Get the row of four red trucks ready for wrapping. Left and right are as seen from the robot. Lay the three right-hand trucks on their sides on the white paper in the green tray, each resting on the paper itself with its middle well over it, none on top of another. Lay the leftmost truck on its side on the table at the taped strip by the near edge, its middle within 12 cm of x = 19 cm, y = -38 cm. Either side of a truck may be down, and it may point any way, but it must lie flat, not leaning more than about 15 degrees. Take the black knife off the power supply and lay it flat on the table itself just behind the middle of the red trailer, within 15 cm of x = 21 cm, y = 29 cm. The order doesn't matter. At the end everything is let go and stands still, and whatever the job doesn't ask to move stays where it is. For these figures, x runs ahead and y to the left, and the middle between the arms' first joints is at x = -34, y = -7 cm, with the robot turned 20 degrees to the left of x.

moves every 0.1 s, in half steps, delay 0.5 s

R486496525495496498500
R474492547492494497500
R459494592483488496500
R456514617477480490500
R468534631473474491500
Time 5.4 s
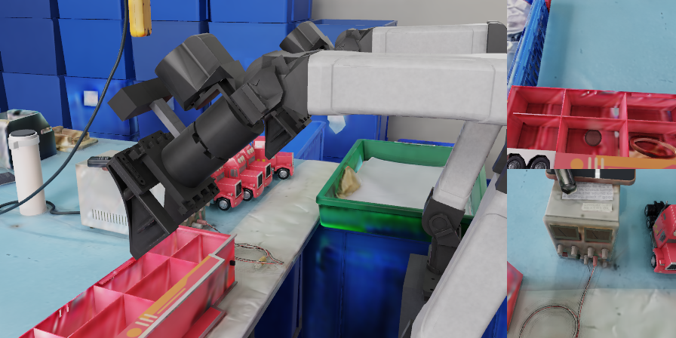C518 R510576506433570524533500594072 L471574399429566525533499595075

R481544626470468495500
R502548618468468502500
R510544617469468508500
R526548614471470514500
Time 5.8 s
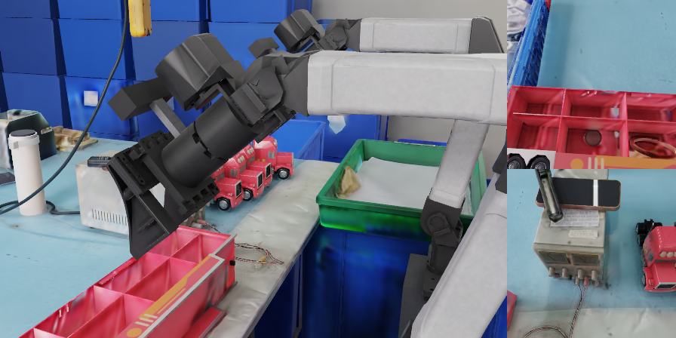C518 R503569521430567523534504594072 L471574399429566525533499595075

R536550613471474520500
R551556607473476524500
R559558605476480527500
R572558600480482532500
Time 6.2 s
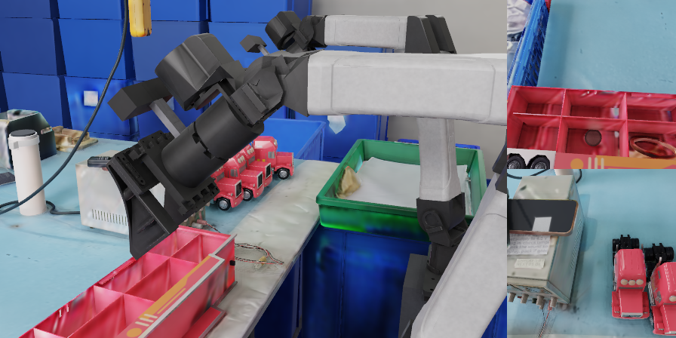C518 R500572549426566512528514595072 L471574399429566525533499595075

R580558597481486533500
R589558589484488536500
R596558584488490539500
R592556562487492538500
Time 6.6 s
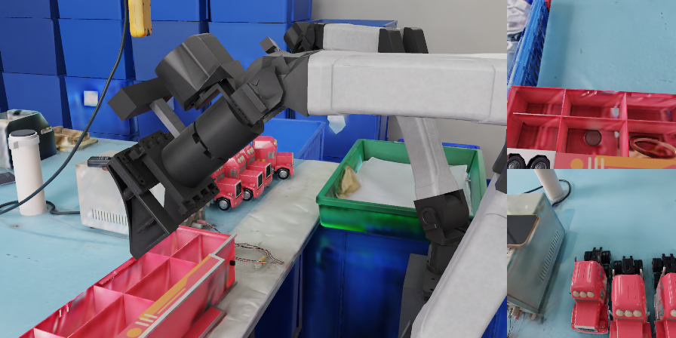C518 R508576574418557504521523595072 L471574399429566525533499595075

R584552548488494535500
R559544524488494529500
R540536510490494523500
R519530494489494515500
